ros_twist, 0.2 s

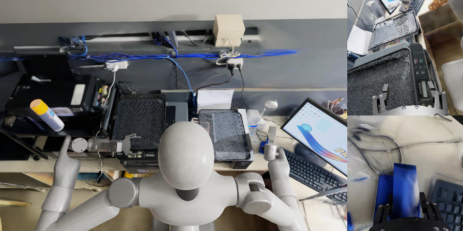R 376 -553 40, 46 -38 -80, -28 -92 28, 45. L 237 231 389, 22 -85 -48, -91 1 -42, 70. Camera -165 36 1277, 54 2 -84, 1 -100 -2

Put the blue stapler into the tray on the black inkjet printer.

right_twist: {linear: {x: -0.002, y: 0.005, z: 0.018}, angular: {x: 0.01, y: 0.01, z: 0.01}}
right_gripper: {position: 0.000}
left_twist: {linear: {x: 0.000, y: 0.000, z: 0.000}, angular: {x: 0.00, y: 0.00, z: 0.00}}
left_gripper: {position: 0.070}
